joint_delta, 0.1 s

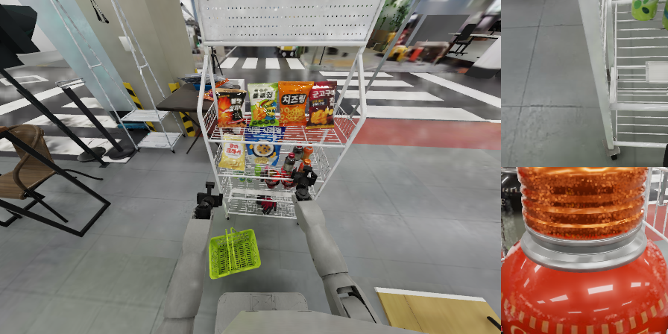R joints -8 -4 7 80 -7 -3 -26, 729 -264 -189, 94 -34 -9, -34 -94 0, 89. L joints -5 8 0 -98 0 41 -1, 606 291 -263, 80 9 -59, 1 -99 -15, 89. Torso joints -450. Base. Camera 159 61 451, 68 0 -73, 0 -100 0

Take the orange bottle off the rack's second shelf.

R489500499493496498503459 B500500500
